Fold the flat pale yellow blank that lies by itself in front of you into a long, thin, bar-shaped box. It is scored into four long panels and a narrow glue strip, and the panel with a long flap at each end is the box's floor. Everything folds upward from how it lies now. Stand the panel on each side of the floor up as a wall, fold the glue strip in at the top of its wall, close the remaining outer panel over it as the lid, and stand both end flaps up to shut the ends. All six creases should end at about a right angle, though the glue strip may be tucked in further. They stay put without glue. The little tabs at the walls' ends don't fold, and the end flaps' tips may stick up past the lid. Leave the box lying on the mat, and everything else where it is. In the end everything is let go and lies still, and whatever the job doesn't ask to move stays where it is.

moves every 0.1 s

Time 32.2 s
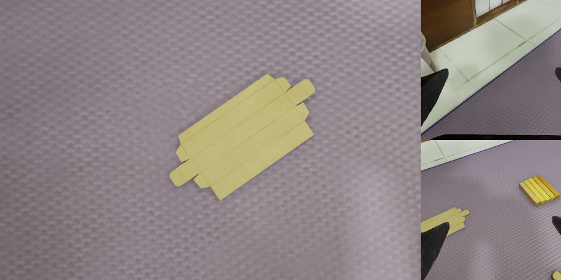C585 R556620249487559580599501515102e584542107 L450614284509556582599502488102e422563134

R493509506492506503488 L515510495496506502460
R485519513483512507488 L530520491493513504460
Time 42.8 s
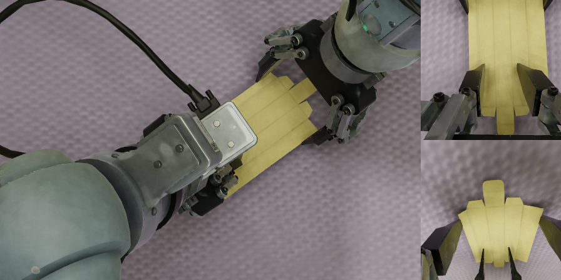C585 R521672273465590475558500419077e581564218 L509671266537588528558501419033e410551222

L499502498e501496506
L498502498
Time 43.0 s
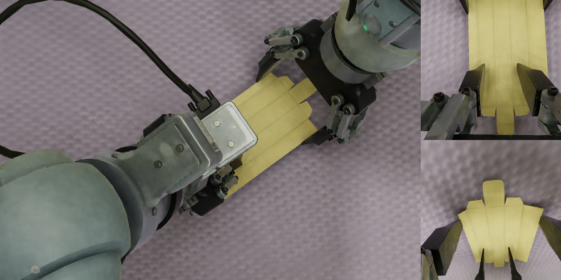C585 R521672273465590475558500419077e581564218 L509671266537588528558501419033e410551223

R500500500500500500507 L498502498
L498502498
L498502498
L498502498
R500498500500500499504 L498502498
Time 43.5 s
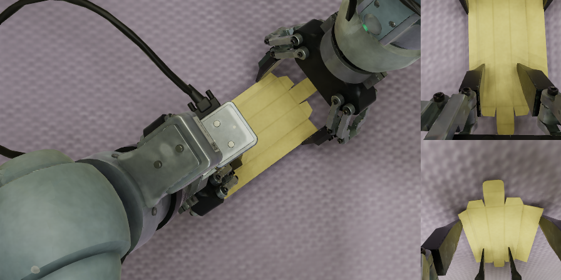C585 R521672273465591475558500418077e581564218 L509671266537588528558501419033e410551223

R500496500499500499500 L498502498
R500495501498500499490 L498502498
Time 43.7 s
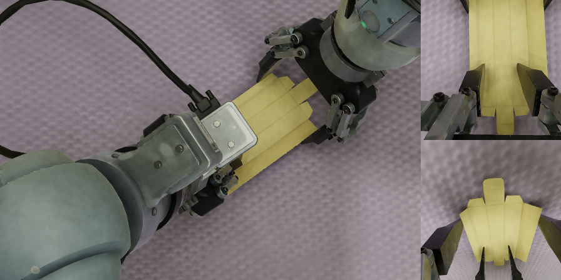C585 R521671273466591475558499418076e581563218 L509671266537588528558501419033e410551223

R500496501498500498492 L498502498
R500497501498500498490 L498502498
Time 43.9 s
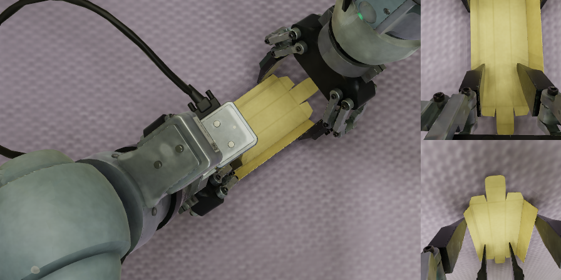C585 R521670274467591473558497418068e580563219 L509671266537588528558501419033e410551223

R501498501498500498493 L498502498
R500501501500500500495 L498502498
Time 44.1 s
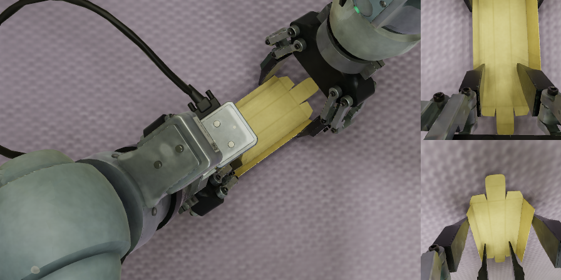C585 R521670274468591472558496418064e579563220 L509671266537588528558501419033e410550223

R500504502502500502500 L498502498e501495507
R500505501503499502493 L498502498e501494508
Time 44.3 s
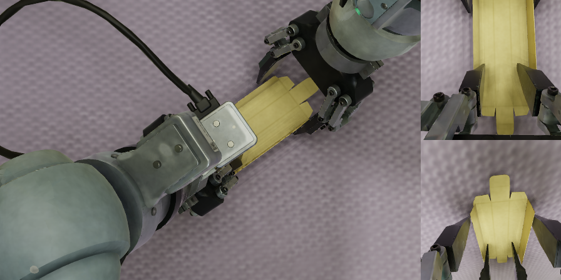C585 R520671274466591474558498418062e579563220 L509671266538588528558501419033e410550223

R501504500503499501493 L498502498
R500502499502500501495 L498499498
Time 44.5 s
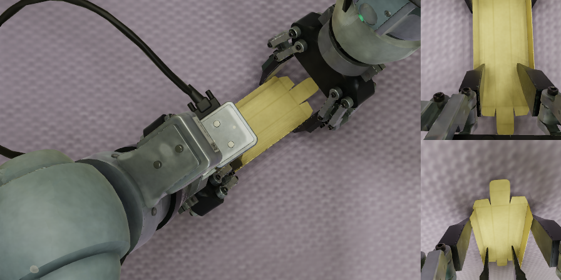C585 R521671275466591475558500418057e580563219 L509671266537588528558501419033e410550224

L498496498
L498494498
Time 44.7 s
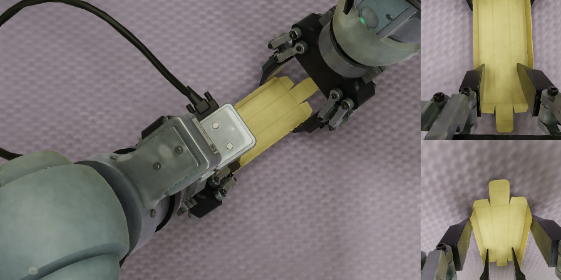C585 R521671274466591476558500418057e581563218 L509671265537589527558501419033e410549224

L501495499500500499485
L503496500500500499485
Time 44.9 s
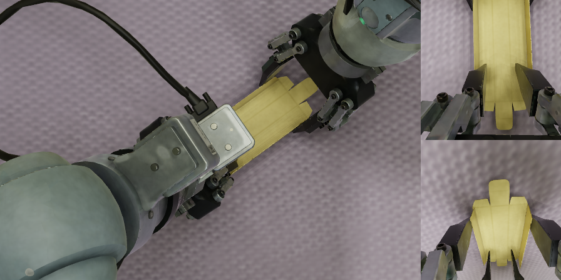C585 R520671274466591476558500418057e581563218 L508670265537589527558501419025e410549224

L503499500500500499476
L503500501500500500484
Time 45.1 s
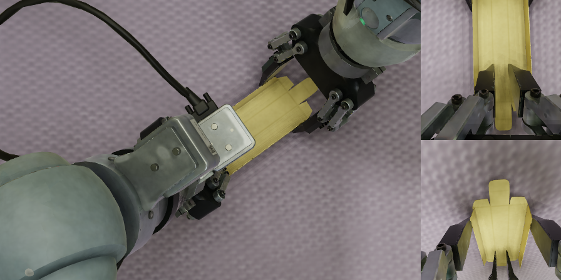C585 R520671274466591476558500418057e581563218 L508670265537589527558501419009e410549224

L503500501500500500491
L503499500
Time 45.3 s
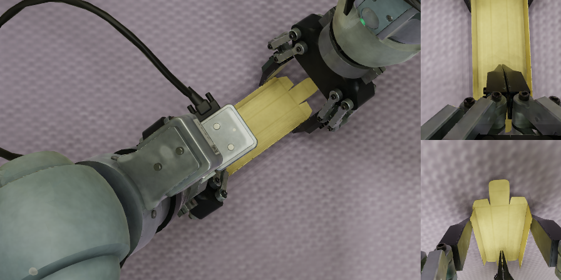C585 R520671274465591476558500418057e581563218 L509670265537589527558501418001e410549224

hold
L501499500500500499505
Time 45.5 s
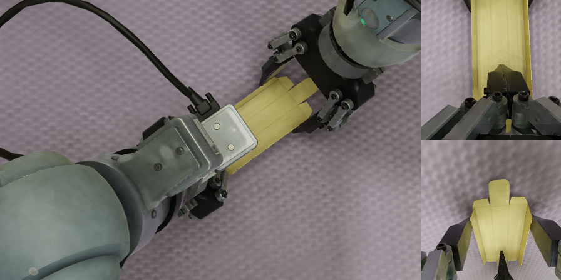C585 R520671274465591476558500418057e581563218 L509670265537589527558501418001e410549224

L501501500500500499505
L501503501500499500505
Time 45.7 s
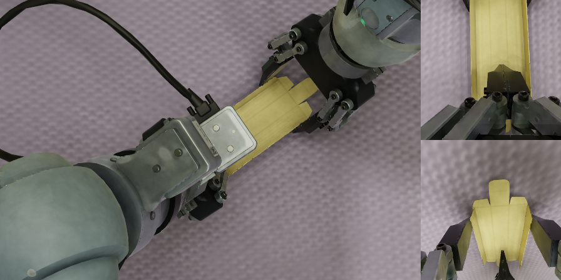C585 R520671274465591476558500418057e581563218 L509671265537589527558501418001e410549224

R501501499500500500491 L500504502
R501501499500500500491 L502503500
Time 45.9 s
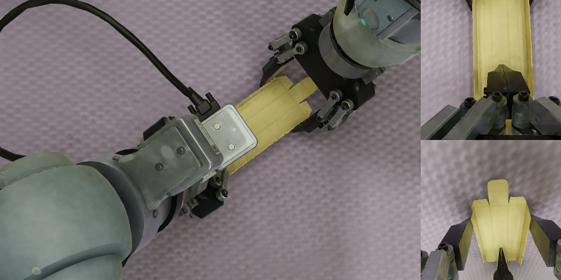C585 R520671274465591476558500418054e581563218 L509671265537589527558501419001e411549225

R501499499500500500493 L501502500
R500497499
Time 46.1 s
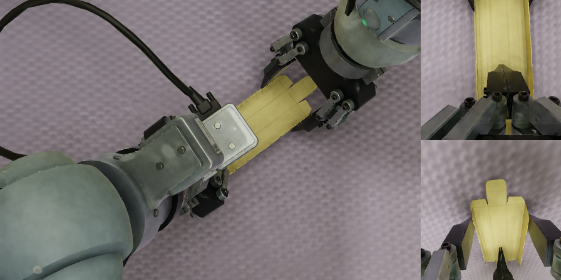C585 R521671274465591476557501418052e581563218 L509671265537589527558501419001e411550225

R500494500500499500495
R499492500499499500495
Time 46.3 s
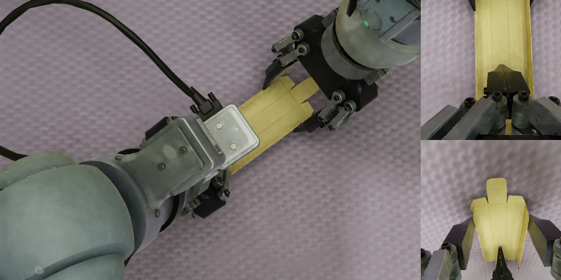C585 R521670274466591476558500418052e582563218 L509671265537589527558501419001e411550225

R499494501500500500514 L499502500
R499496501500500500512 L499502500
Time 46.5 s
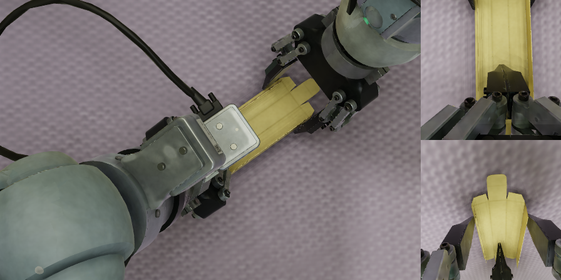C585 R521670274466591475558499418057e582563218 L510671265537589527558501419001e411550225

R499500501500500501508 L499502500
R498503502 L498502500
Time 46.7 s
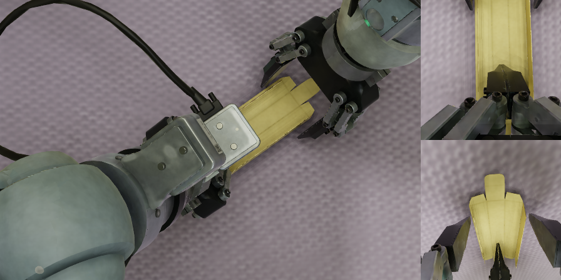C585 R521670273466591475558499418062e582563217 L510671265537589527558501419001e411550225

R498504503 L498502500
R498503503 L498502499e501496505
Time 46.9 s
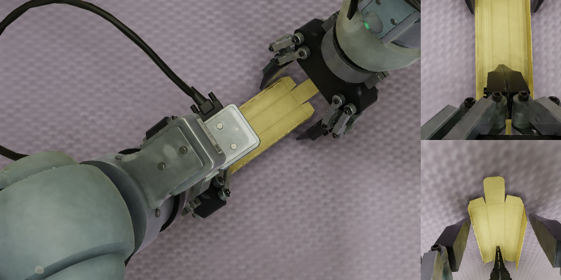C585 R521671273465590475558500418062e581563218 L510671265537589527558500419001e411549225

R499500504501499500486 L498502499e501496505
R499499504501500500486 L498502499
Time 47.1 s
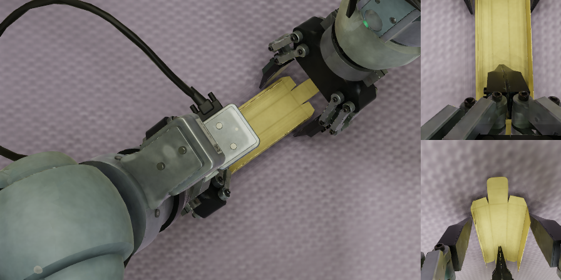C585 R520671274465590476558500418055e581563218 L510671265537589527558501419001e411549226

R500499502500500499490 L498502499
L498502499
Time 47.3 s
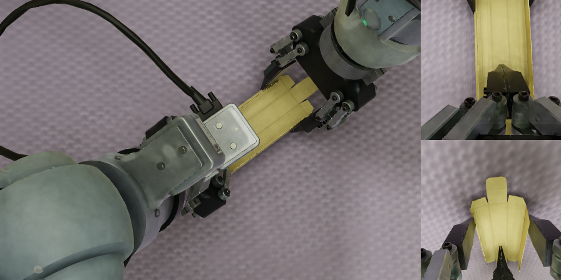C585 R520671274465590476558500418051e581563218 L510671265537589528558501419001e411549226

L498502499
L498502499
L499502499
L498502499
L498502499
L498502499
R500498501500500500495 L498502499
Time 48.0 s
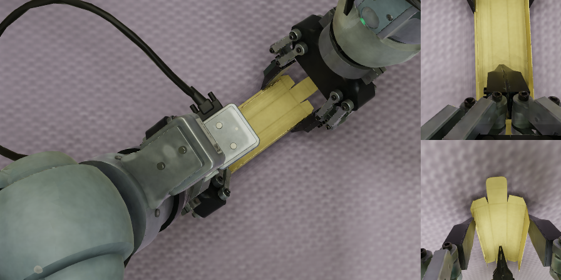C585 R520671274466591475558500418051e581563218 L510671265537589528558501419001e411549226

R500496501500500500505 L498502499
R500494501501500500490 L498502499
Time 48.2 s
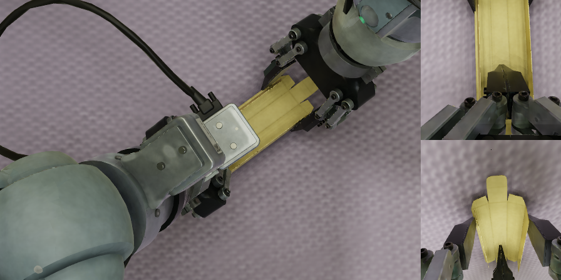C585 R520670274466591475558499419048e581563218 L510671265537589528558501419001e411549226

R500494501 L498502499
R500495501500500501492 L498502499
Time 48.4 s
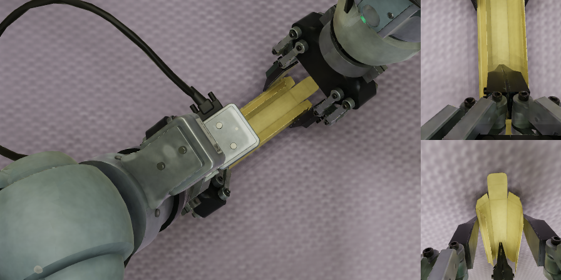C585 R520670274466591476558500419042e582563218 L510671265537589528558501419001e411549226

R500496500500500501495 L498502499
R500501501 L498494499
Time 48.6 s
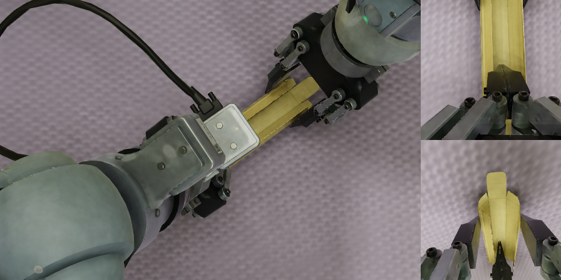C585 R521669274466591475558500419040e582563218 L509671265537589527558501419001e411549226

R499505502 L498488499
R499504501 L500489500
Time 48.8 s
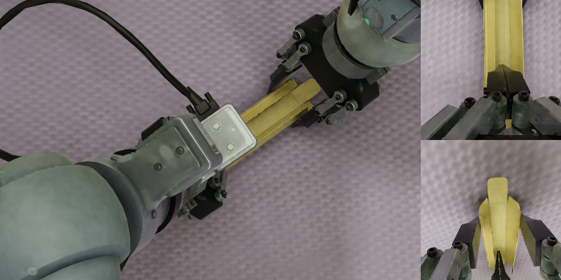C585 R521671274466591475558500419039e582563218 L509669265537589527558501419001e410548226

R497501501500500501495 L502488500
R497500502500500501495 L501488500
